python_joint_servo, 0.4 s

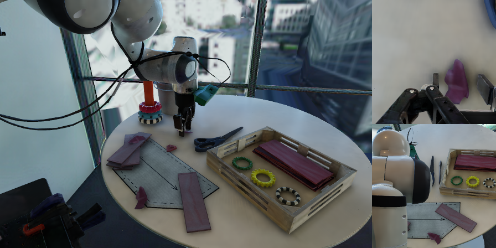R joints -4 53 23 -85 -25 134 -87, 684 184 12, 0 -1 -100, -89 -45 0, 53. Camera 202 -431 463, 54 69 -47, 78 -62 -1
arm.servo_j([-0.064, 0.932, 0.404, -1.491, -0.433, 2.335, -1.518])
arm.gripper.move(0.053)

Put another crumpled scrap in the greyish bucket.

arm.servo_j([-0.069, 0.932, 0.409, -1.491, -0.427, 2.330, -1.524])
arm.gripper.move(0.000)
